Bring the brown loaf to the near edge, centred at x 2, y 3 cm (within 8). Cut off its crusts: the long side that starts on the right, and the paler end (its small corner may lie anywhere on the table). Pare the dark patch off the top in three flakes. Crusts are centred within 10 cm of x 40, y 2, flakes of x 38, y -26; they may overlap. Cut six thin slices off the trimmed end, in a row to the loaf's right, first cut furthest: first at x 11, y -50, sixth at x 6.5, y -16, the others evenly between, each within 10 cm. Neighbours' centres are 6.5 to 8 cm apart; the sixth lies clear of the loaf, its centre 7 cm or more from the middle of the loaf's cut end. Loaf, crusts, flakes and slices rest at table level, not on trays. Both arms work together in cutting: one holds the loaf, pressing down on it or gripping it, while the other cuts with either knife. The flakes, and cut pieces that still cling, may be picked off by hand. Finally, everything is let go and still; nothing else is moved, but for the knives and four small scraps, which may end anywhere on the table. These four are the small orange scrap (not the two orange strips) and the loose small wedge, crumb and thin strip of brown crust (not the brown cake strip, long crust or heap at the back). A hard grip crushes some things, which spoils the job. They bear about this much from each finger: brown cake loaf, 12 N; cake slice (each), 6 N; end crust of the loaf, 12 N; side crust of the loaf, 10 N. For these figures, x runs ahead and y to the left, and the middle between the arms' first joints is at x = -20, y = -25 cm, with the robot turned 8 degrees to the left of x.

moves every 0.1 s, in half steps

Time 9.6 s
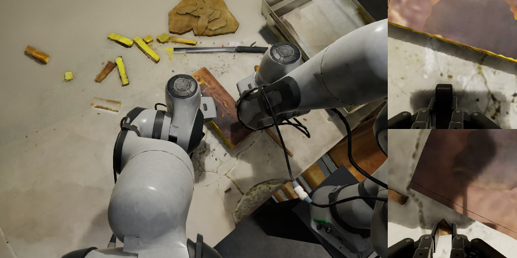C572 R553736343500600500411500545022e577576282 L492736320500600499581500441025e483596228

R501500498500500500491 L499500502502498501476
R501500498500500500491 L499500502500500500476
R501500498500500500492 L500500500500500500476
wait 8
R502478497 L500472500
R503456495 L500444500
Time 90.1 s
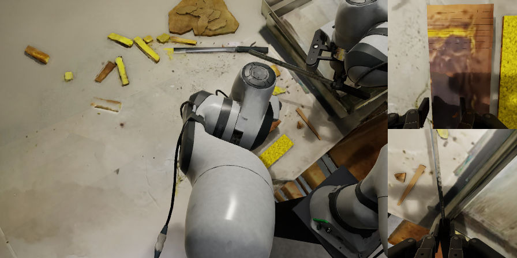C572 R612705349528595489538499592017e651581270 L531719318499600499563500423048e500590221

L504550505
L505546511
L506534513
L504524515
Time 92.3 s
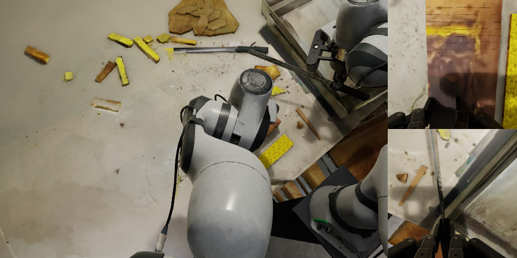C572 R611705349527596489538500592017e652582270 L531725318500600500565500424036e501592223

L504458505
L502440504
L502442504
L502448501
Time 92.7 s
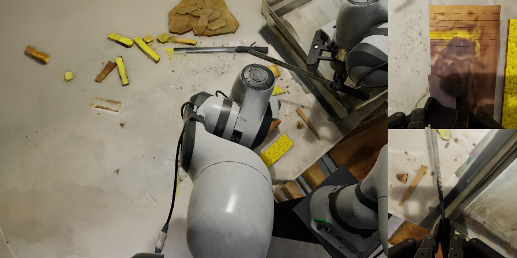C572 R611705349527596489538500592017e652582270 L531721320500600500565500424036e501592223

L499460494
L496472488
L496478485
L496478485
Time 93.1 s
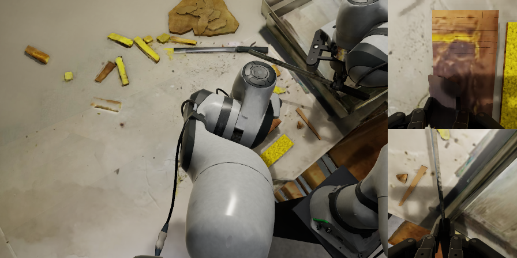C572 R611705349527596489538500592017e652582270 L531719320500600500565500424036e501591222

L496478488
L497482491
L497490493
L499500494
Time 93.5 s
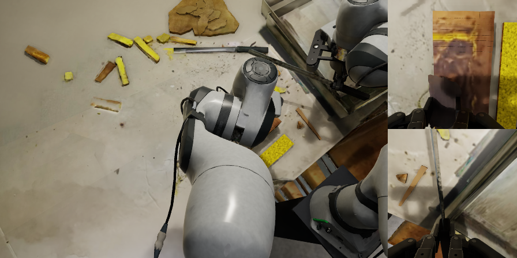C572 R611705349527596489538500592017e652582270 L531716319500600500565500424036e500590221

L499506494
L499508494
L499506497
hold
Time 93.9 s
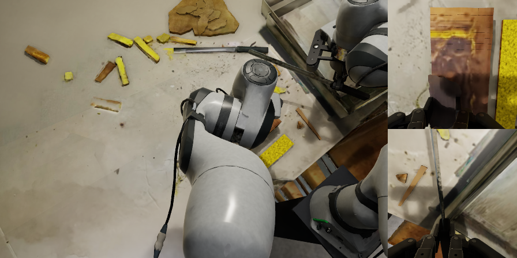C572 R611705349527596489538500592017e652582270 L531717318500600499565499424036e500590221

hold
L501500503
L501500503
L501500503
hold
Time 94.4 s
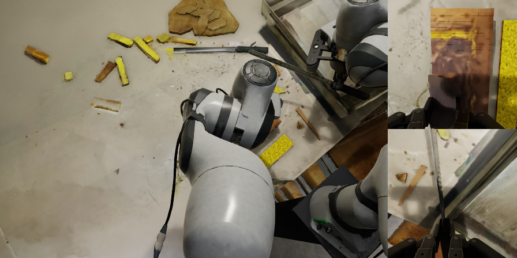C572 R611705349527596489538500592017e652582270 L531717318500600499565500424036e500590221

hold
L473500515
L448500530
L425500544
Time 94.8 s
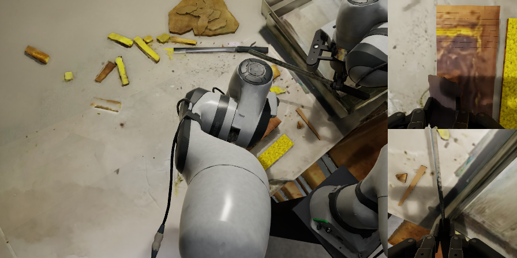C572 R611705349527596489538500592017e652582270 L527717320500600500566500424036e499590221

L436500541
L436500549
L438502553
L433506561
